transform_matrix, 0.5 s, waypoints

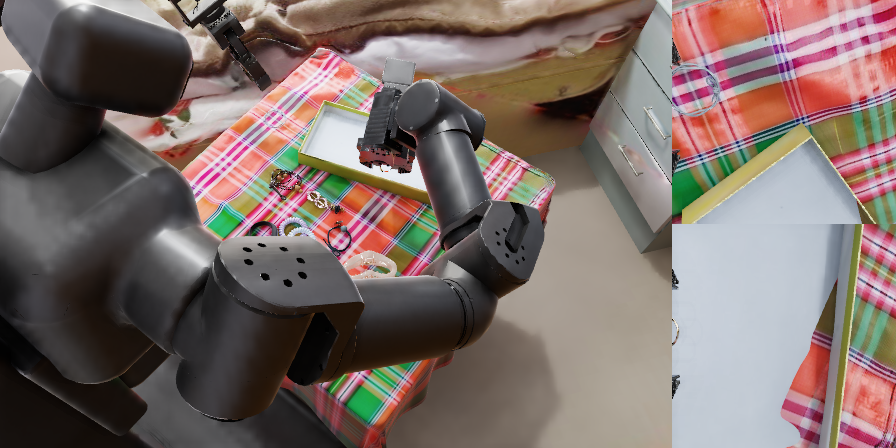R 506 -45 70, 34 17 -92, 42 -91 -1, 21. L 493 262 109, 18 -40 -90, -35 -88 32, 16. Camera -86 -389 990, 40 32 -86, 62 -79 0
right matrix: 0.838 0.424 0.343 0.506 0.390 -0.905 0.167 -0.045 0.381 -0.006 -0.924 0.070; gripper: 0.021
left matrix: 0.922 -0.346 0.176 0.493 -0.255 -0.881 -0.398 0.262 0.293 0.322 -0.900 0.109; gripper: 0.016

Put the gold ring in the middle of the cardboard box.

right matrix: 0.777 0.481 0.405 0.548 0.426 -0.877 0.224 0.005 0.463 -0.002 -0.886 0.052; gripper: 0.007
left matrix: 0.921 -0.346 0.176 0.493 -0.255 -0.881 -0.399 0.262 0.293 0.323 -0.900 0.109
